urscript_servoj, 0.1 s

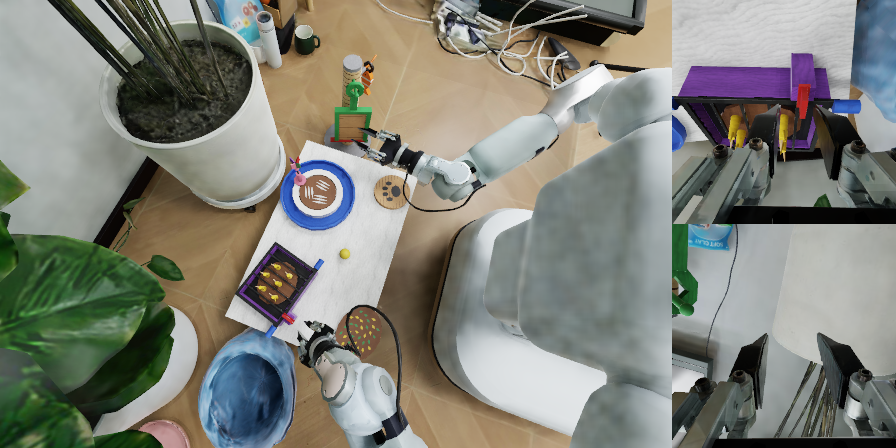R joints -73 44 -11 115 -157 -5 -61, 454 -280 371, 97 -24 -9, 22 96 -19, 36. L joints 42 -13 12 -125 79 -41 41, 418 260 337, 47 -13 -87, 26 97 0, 24. Camera 357 189 1068, 10 -27 -96, -94 -33 0
servoj([-1.2779, 0.7596, -0.1917, 2.0031, -2.7390, -0.0808, -1.0597]) # right
rq_move(162) # right
servoj([0.7280, -0.2286, 0.2087, -2.1799, 1.3831, -0.7085, 0.7110]) # left
rq_move(193) # left

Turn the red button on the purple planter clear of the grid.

servoj([-1.2396, 0.6395, -0.2756, 2.0480, -2.7087, -0.0696, -0.9945]) # right
rq_move(164) # right
servoj([0.5905, -0.2323, 0.3024, -2.1387, 1.3395, -0.7294, 0.7055]) # left
rq_move(195) # left
